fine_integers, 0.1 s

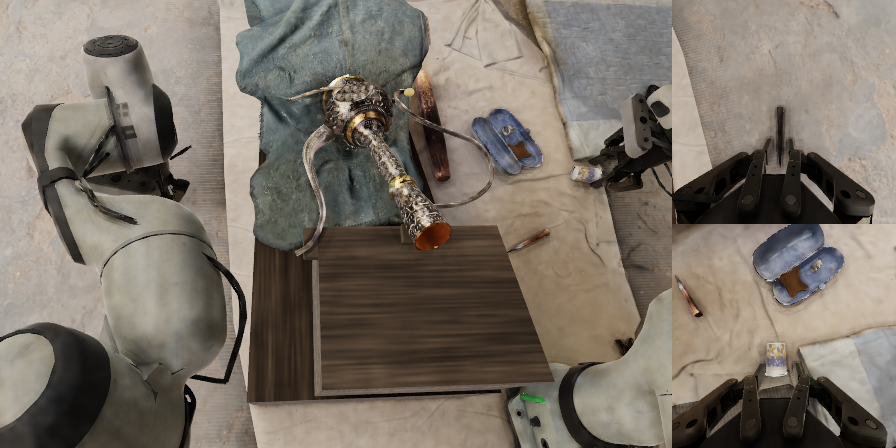R 459 -659 21, 6 29 -96, 98 -18 1, 52. L 378 245 19, -24 6 -97, 23 97 0, 30. Camera -1 -2 885, 37 -10 -92, -4 -100 9
45932,-65863,2138,-22578,-18794,-3473,5215,37832,24488,1931,-3322,-28763,-481,2990

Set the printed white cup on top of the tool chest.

45545,-65961,2233,-22571,-18839,-3284,5197,37836,24499,1934,-3321,-28763,-482,2961
